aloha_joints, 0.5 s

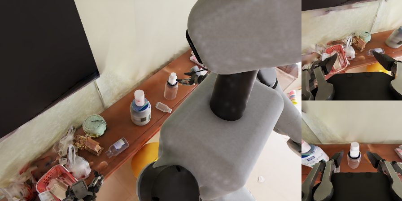R joints -116 80 64 132 27 -23 -14, 324 -386 239, 86 -7 -50, -8 -100 0, 73. L joints 119 -73 -71 -134 -24 27 34, 293 343 249, 78 -19 -59, -24 -97 0, 100. Camera -14 269 995, 39 -44 -81, -75 -66 0
[2.085, -1.279, -1.244, -2.338, -0.426, 0.469, 0.592, 1.00, -2.020, 1.390, 1.119, 2.308, 0.472, -0.407, -0.239, 0.73]

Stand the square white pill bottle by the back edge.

[2.085, -1.279, -1.244, -2.338, -0.426, 0.469, 0.592, 1.00, -2.049, 1.318, 1.039, 2.297, 0.526, -0.356, -0.087, 0.72]
